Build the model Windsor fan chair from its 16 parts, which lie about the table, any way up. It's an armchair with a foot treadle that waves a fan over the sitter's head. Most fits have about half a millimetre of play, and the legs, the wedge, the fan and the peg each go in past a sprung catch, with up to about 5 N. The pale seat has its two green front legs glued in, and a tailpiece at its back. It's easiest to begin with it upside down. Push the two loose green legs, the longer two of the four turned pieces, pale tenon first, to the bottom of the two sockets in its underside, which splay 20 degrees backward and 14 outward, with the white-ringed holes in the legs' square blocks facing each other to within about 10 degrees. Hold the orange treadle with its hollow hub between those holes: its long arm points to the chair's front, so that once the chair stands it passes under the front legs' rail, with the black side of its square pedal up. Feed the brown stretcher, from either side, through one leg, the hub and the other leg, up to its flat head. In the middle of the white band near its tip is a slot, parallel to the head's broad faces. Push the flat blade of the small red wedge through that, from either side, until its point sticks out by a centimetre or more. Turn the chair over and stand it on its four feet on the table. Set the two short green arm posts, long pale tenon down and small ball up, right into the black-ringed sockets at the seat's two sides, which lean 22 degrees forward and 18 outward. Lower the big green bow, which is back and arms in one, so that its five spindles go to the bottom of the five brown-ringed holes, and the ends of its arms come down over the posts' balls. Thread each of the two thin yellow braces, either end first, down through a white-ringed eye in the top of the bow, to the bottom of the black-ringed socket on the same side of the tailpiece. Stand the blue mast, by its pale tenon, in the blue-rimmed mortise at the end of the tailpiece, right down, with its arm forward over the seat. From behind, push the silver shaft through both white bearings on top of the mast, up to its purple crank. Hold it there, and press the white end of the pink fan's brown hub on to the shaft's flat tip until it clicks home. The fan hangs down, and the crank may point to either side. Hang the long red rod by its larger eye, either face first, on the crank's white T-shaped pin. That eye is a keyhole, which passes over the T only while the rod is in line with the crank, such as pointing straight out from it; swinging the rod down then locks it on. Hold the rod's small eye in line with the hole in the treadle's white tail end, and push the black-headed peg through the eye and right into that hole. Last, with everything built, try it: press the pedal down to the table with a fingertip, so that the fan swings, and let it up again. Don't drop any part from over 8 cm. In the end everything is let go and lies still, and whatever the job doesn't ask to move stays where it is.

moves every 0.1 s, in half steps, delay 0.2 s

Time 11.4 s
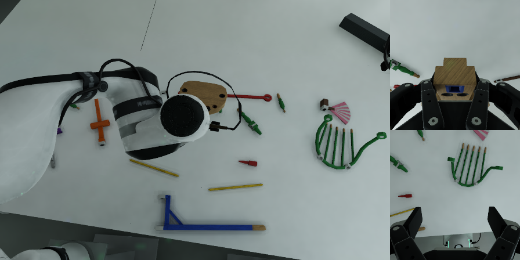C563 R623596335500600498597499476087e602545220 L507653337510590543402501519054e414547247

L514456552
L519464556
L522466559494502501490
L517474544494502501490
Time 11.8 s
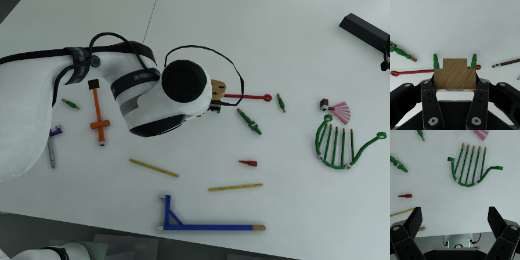C563 R623596335500600498597499476087e602545220 L508644348509589544402501518054e415548250

L521476555494504501490
L522480563494504501490
L518486548494504501490
L521488557492504501490
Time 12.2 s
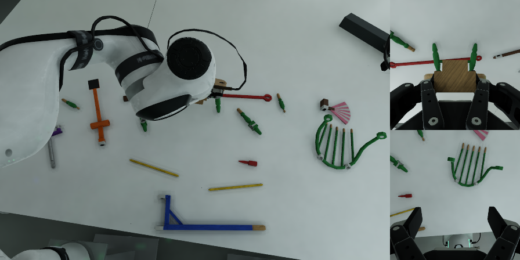C563 R623596335500600498597499476087e602545220 L509640357509589545402501518054e417550255

L522492563492504501490
L523496569492504501490
L526502575492504501490
L525508571492504501490
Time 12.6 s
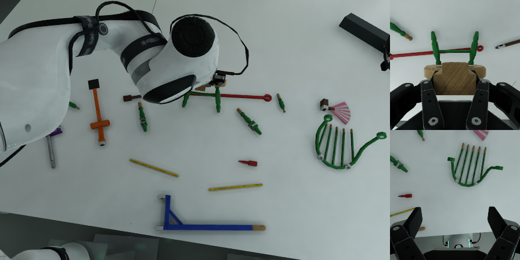C563 R623596335500600498597499476087e602545220 L511638367509589545402501518054e420552261

L524512565490504502490
L523512553490504502490
L521510541490504502490
L515494520490504502490
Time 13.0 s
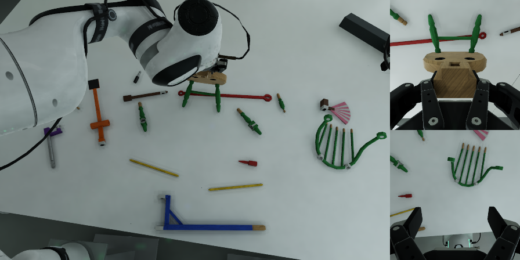C563 R623596335500600498597499476087e602545220 L514637380509589546402501518054e424557268

L512480502490504500490
L510462484490504500490
L508444474492506499490
L509430468494506499490
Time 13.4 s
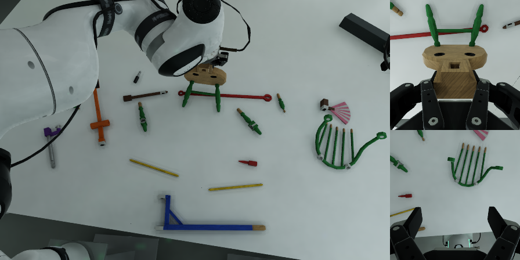C563 R623596335500600498597499476087e602545220 L514638386508589544401500517054e426560273

L510420464496506499490
L508424460496506499490
L508432460496508499490
L508448462494508499490
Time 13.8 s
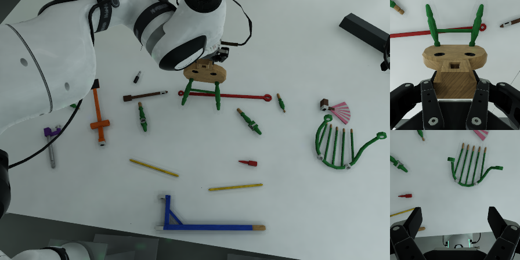C563 R623596335500600498597499476087e602545220 L514634386507590544401500516054e426560273

L509460464494508499490
L509468468493506497490
L509470468493506497490
L509470470493508497490
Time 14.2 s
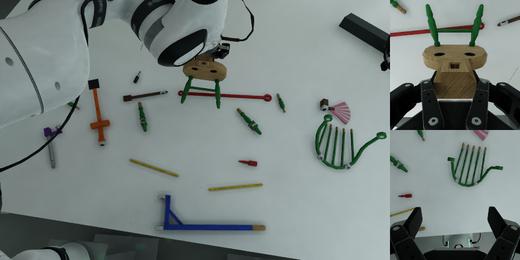C563 R623596335500600498597499476087e602545220 L514630385507589544401499517054e426559271

L509470470494508499490
L508470472496506499490
L505476479
L502488488
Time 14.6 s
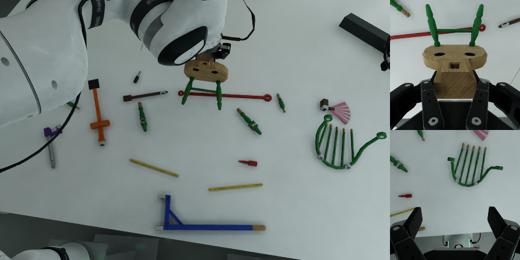C563 R623596335500600498597499476087e602545220 L515629383508590542402501518054e425559271

L499500496
L498510500
L498512502
L498512502
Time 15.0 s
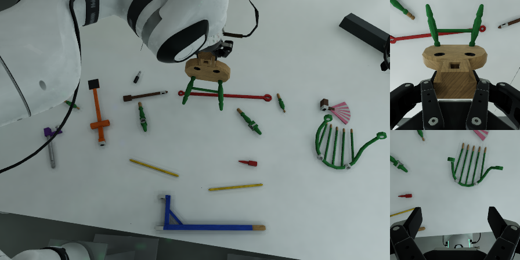C563 R623596335500600498597499476087e602545220 L515624381509590542402501520054e425557269

L499508504
L499506504
L501502506
L501500506
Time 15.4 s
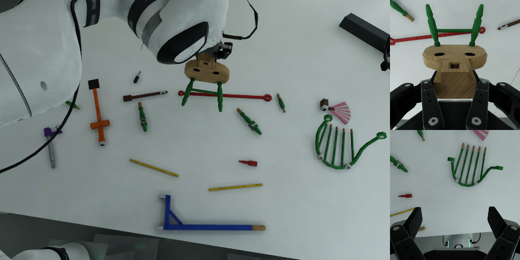C563 R623596335500600498597499476087e602545220 L515626380509591541402501520054e425557269

L503500506
L503500506
L503500504
hold
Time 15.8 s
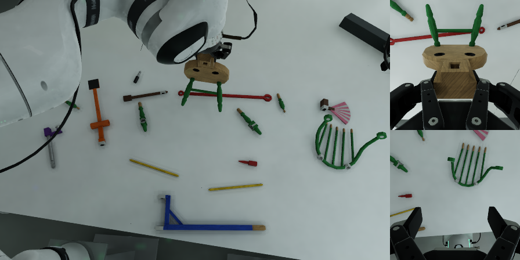C563 R623596335500600498597499476087e602545220 L515626381509591541402501520054e425557269

hold
hold
hold
L500500500500494500490
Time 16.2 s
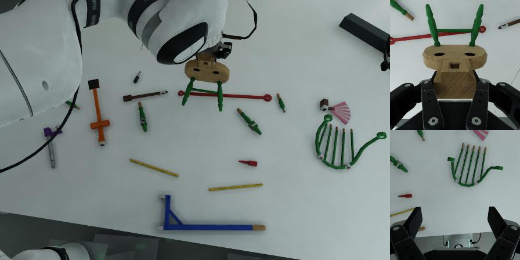C563 R623596335500600498597499476087e602545220 L515626381509591541402501520054e425557269

L500500498498488500490
L499502494496474501490
L498504490494460501490
L500502490494450503490
L503500491494446503490
L504496497497444505490
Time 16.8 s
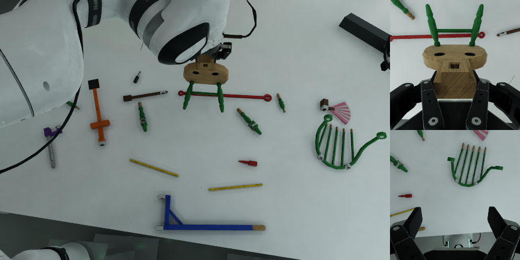C563 R623596335500600498597499476087e602545220 L514627379506592539400503508054e425558269

L500496502497442505490
L499496504497440505490
L499494504497440505490
L499494504497440505490
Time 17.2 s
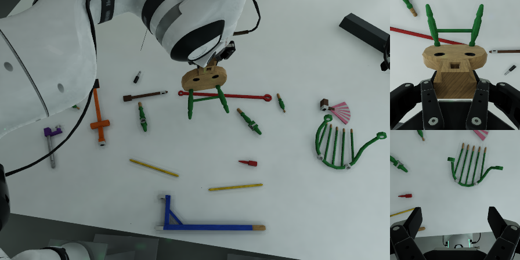C563 R623596335500600498597499476087e602545220 L515628376497594534402504481054e429560271

L499494504497440505490
L498494502496440503490
L500494500496440503490
L501494496496440501490
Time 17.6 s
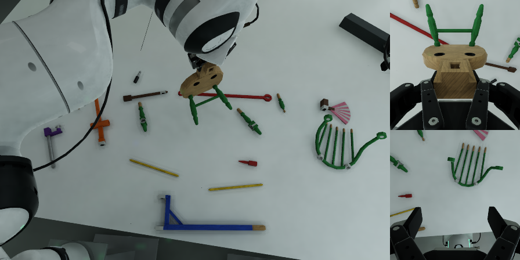C563 R623596335500600498597499476087e602545220 L514628374488595528411503454054e434564274

L503494491496440499490
L504494489493440497490
L502494489493440497490
L502494489493440497490
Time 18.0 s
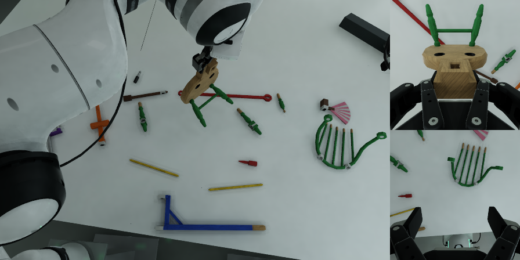C563 R623596335500600498597499476087e602545220 L514628373482596522428502430054e439569277

L502496489495440497490
L504498487495440495490
L502498486495440495490
L500498486495440495490
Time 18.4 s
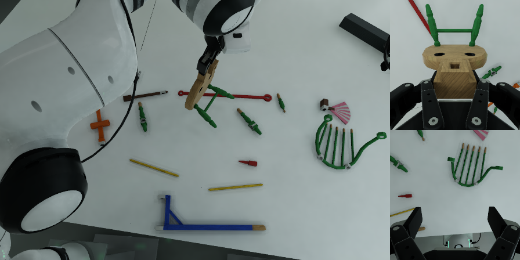C563 R623596335500600498597499476087e602545220 L514628372480597514448502415054e442574280

L497498484497440496490
L497498484497440496490
L497498482497440496490
L497500480497440496490
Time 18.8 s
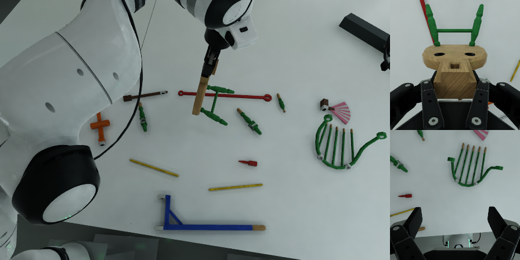C563 R623596335500600498597499476087e602545220 L514628370482598506477502403054e444578282

L495500483497440496490
L495502481497440496490
L493504481497438496490
L491506479497438496490
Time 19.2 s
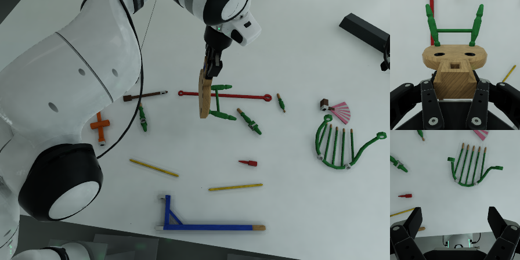C563 R623596335500600498597499476087e602545220 L515629368485599501506502400054e444579283

L486510478497440496490
L484512478499440496490
L482512475499440496490
L479510469499440496490
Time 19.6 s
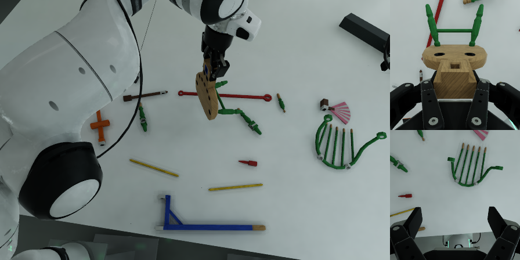C563 R623596335500600498597499476087e602545220 L516630367489599498531501405054e444579283

L479510467499440496490
L476512465499440496490
L476516463499440496490
L476518463500440498490
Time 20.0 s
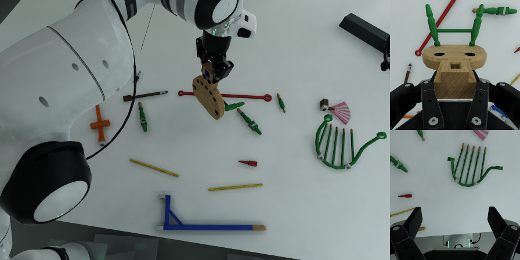C563 R623596335500600498597499476087e602545220 L517632366494600497557501418054e441575282

L478520461502440498490
L480522463502440500490
L482520462502446500490
L482516462500456500490
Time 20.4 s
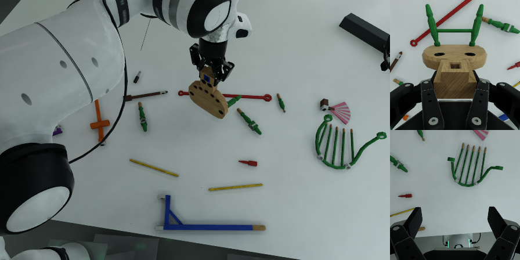C563 R623596335500600498597499476087e602545220 L516636365499600497580499440054e438570278

L483514466500462500490
L483512468502464500490
L485512470502464500490
L485510470502468500490
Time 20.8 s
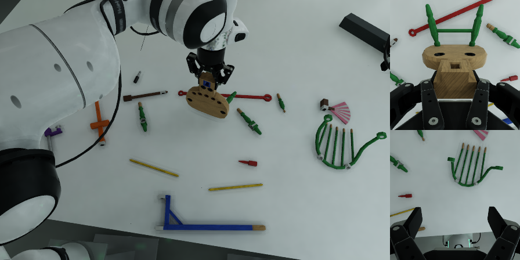C563 R623596335500600498597499476087e602545220 L516639363501600499591499459054e436566275

L485508470500472502490
L485502472498480502490
L486498474498486502490
L488496478498492502490
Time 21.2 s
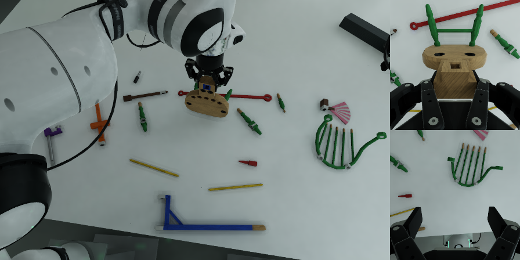C563 R623596335500600498597499476087e602545220 L516641362501600501596499471054e435564273

L489496480498494500490
L491496479
L491496479
L491494481
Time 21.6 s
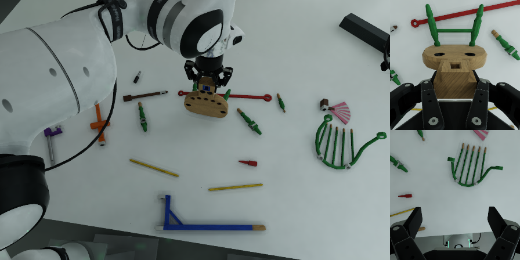C563 R623596335500600498597499476087e602545220 L516642361501600501597499475054e434564272

L494494485
L497496492
hold
hold
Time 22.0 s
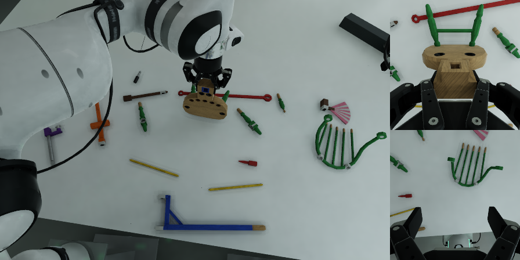C563 R623596335500600498597499476087e602545220 L514641359501600500597499477054e434562271

L501504504
L503504504
L503502504
L505502503
L505502503
L503506504
L503508504
L503516504
L502524502
L502530502
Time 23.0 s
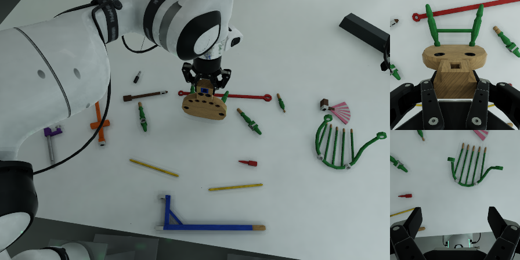C563 R623596335500600498597499476087e602545220 L514641358501600500597499477054e433562270

L500534500
L498530490
L497526482
L492518463
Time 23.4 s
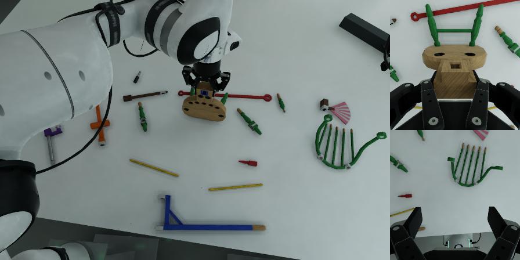C563 R623596335500600498597499476087e602545220 L514645358501600500597499477054e433562271

L487522441
L481530416
L477536394
L473546383
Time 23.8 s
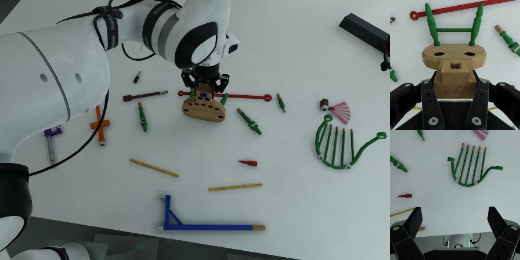C563 R623596335500600498597499476087e602545220 L513645356502600501597498477054e432560269

L469552379
L467562384
L466570388
L467578394501502506490
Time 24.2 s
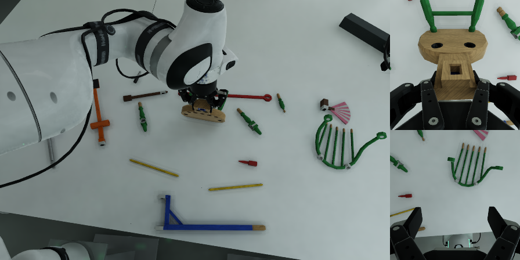C563 R623596335500600498597499476087e602545220 L511648344503600500597497478054e427555262

L468584398501502506490
L469590406501504506490
L468592414501504506490
L470594426503504506490
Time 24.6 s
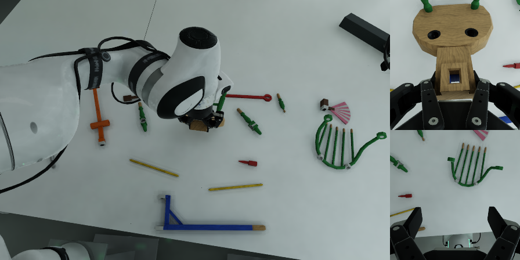C563 R623596335500600498597499476087e602545220 L509656330503600499598497479054e422551256

L472596436503504506490
L473596446503504506490
L475592455503504506490
L479570469503502506490
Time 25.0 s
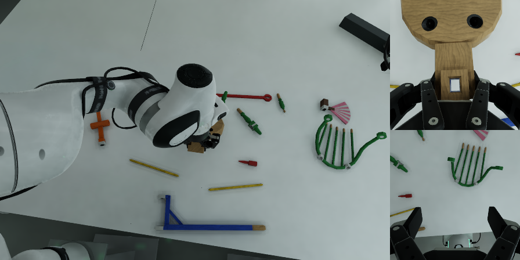C563 R623596335500600498597499476087e602545220 L507668319503600499598497478054e421550253

L482566477503502506490
L485562480501502506490
L487556482501502508490
L487556484501500508490
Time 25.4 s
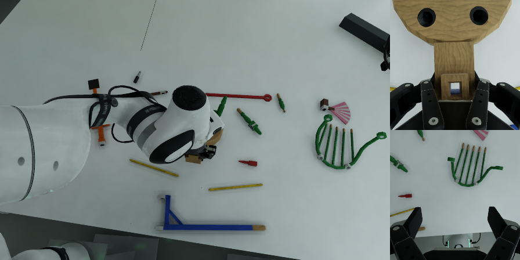C563 R623596335500600498597499476087e602545220 L505677314504600500597496477054e422551254

L490552487501500508490
L490544489501502508490
L491540491501502506490
L491538493503502506490
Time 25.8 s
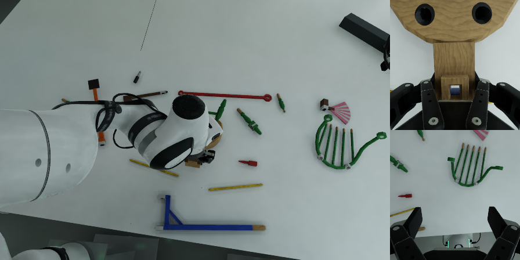C563 R623596335500600498597499476087e602545220 L504683313504600499597496478054e424551255

L491532493503502506490
L491534495503502506490
L491534495501502506490
L491532495501502506490
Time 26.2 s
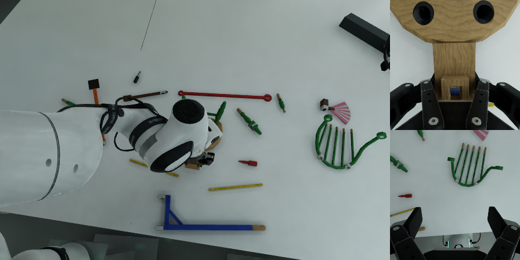C563 R623596335500600498597499476087e602545220 L504685312504600499597496478054e425552255

L491530495501502506490
L491528495501502506490
L493524497503502506490
L493522497503502506490
